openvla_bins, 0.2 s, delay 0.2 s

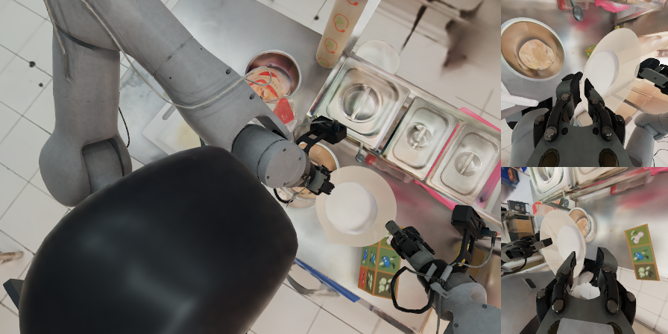R 300 129 647, -17 -48 86, 72 54 44, 36. L 169 40 691, 60 24 76, 63 44 -64, 3. Camera 974, 0 -20 -98

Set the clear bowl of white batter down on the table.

135 136 127 128 128 129 77 110 106 131 128 129 134 0
